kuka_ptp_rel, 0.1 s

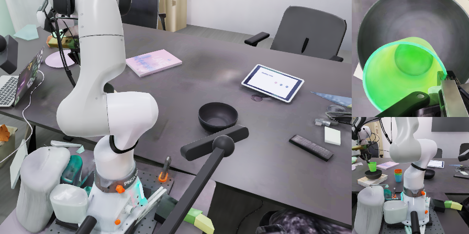R joints 29 30 15 -97 -15 118 57, 489 410 200, -2 -15 -99, 11 98 -15, 3. Camera -571 -378 899, 75 26 -61, 33 -95 0

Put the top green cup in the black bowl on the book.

PTP_REL {A1 0.03, A2 1.05, A3 -0.20, A4 -0.45, A5 -0.29, A6 1.43, A7 0.19}
GRIP(0.3)
